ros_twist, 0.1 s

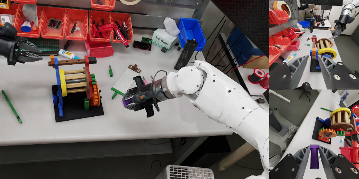R 452 -112 154, 15 58 -80, 78 43 46, 23. L 565 220 225, 23 -83 -50, -96 -28 3, 26. Camera -15 -8 858, 60 -15 -79, 0 -98 18

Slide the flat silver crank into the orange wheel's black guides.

right_twist: {linear: {x: -0.005, y: 0.074, z: 0.073}, angular: {x: 0.77, y: 0.11, z: 0.14}}
right_gripper: {position: 0.000}
left_twist: {linear: {x: 0.000, y: 0.000, z: 0.000}, angular: {x: 0.00, y: 0.00, z: 0.00}}
left_gripper: {position: 0.025}
